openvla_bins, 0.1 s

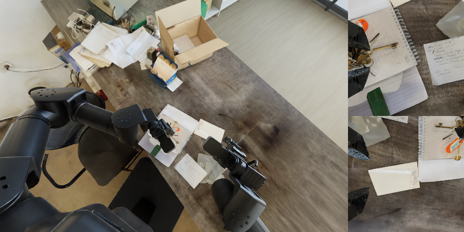R 210 137 642, 3 -9 100, 58 -81 -9, 50. L -33 114 754, 23 39 89, -83 56 -3, 31. Camera 813, 0 -31 -95

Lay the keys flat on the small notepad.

128 128 128 128 128 128 134 128 129 130 128 128 128 6
